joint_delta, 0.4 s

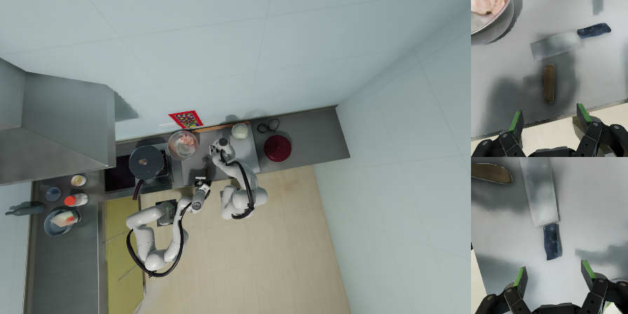R joints 73 -28 -78 -145 -30 134 -72, 442 -329 161, 0 11 -99, 100 3 0, 88. L joints 11 -72 -96 -143 -64 141 -31, 221 -122 151, 59 -6 -81, -12 -99 -1, 88. Camera 146 -413 1507, 17 -3 -99, -17 -99 0

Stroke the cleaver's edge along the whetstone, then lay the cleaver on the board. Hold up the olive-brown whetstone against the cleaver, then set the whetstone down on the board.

done
